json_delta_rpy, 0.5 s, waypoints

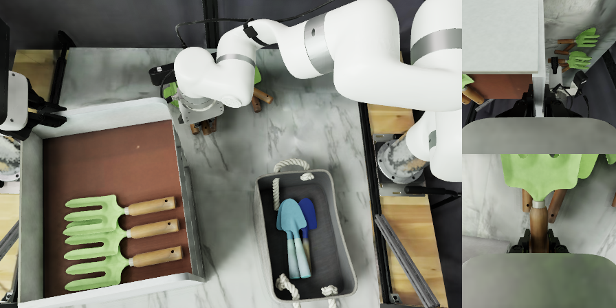R 78 3 115, 5 1 -100, 33 -94 1, 21. L -40 244 395, 11 -63 -77, 98 18 0, 11. Camera -333 -72 1007, 34 0 -94, 1 -100 0

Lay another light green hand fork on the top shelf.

{"right": {"position": {"x": 11.3, "y": -1.0, "z": 22.6}, "rotation": {"roll": 0.2, "pitch": -0.1, "yaw": -0.1}, "grip": 0.00}, "left": {"position": {"x": 0.1, "y": -0.3, "z": 0.3}, "rotation": {"roll": 0.0, "pitch": 0.1, "yaw": 0.4}, "grip": 0.00}}
